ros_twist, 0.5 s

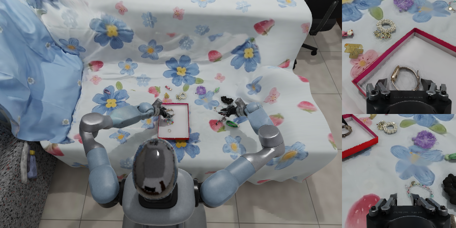R 623 -388 56, 40 48 -78, 77 -64 0, 29. L 626 -22 28, 40 -47 -79, -76 -65 0, 73. Camera -137 -48 1365, 49 1 -87, 1 -100 0

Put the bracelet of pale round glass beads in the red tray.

right_twist: {linear: {x: 0.023, y: 0.004, z: -0.040}, angular: {x: -0.01, y: 0.00, z: 0.20}}
right_gripper: {position: 0.031}
left_twist: {linear: {x: -0.019, y: 0.040, z: 0.093}, angular: {x: 0.00, y: 0.00, z: 0.00}}
left_gripper: {position: 0.074}
